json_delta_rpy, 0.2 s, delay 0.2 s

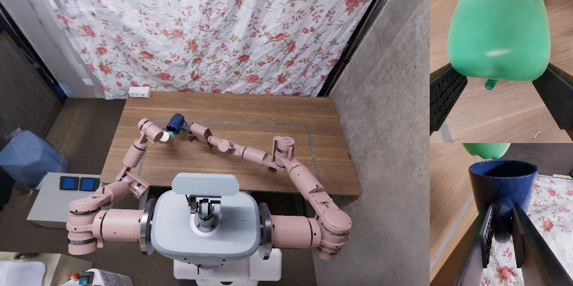R 622 166 162, 53 81 -23, 3 26 97, 16. L 545 267 119, 32 -10 -94, -31 -95 0, 62. Camera -176 -22 1248, 54 1 -84, 4 -100 1

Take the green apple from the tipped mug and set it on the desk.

{"right": {"grip": 0.00}, "left": {"position": {"x": 1.3, "y": 4.9, "z": -8.7}, "grip": 0.61}}
